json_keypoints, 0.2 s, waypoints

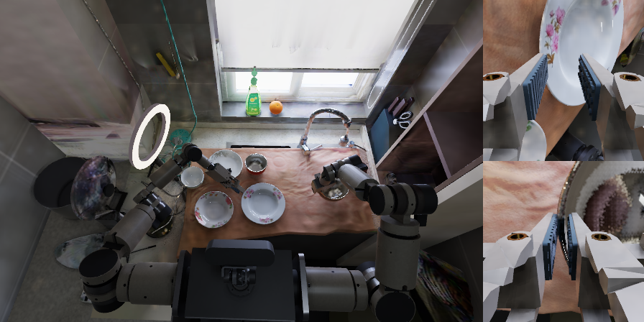R 429 -336 99, 23 -14 -96, 30 -93 20, 8. L 430 25 74, -27 -67 -69, -24 -65 72, 25. Camera -86 -21 1238, 50 3 -87, 3 -100 -2
{"right": {"points": [401.7, -319.7, 214.5, 425.0, -323.2, 96.0, 433.2, -349.1, 101.6]}, "left": {"points": [461.8, 105.9, 156.9, 424.5, 10.7, 90.2, 435.2, 39.9, 57.7]}}

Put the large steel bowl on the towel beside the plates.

{"right": {"points": [424.4, -227.5, 204.3, 450.1, -227.4, 86.7, 461.7, -243.1, 90.9]}, "left": {"points": [461.1, 105.6, 157.2, 424.9, 9.8, 90.6, 435.4, 40.0, 57.3]}}
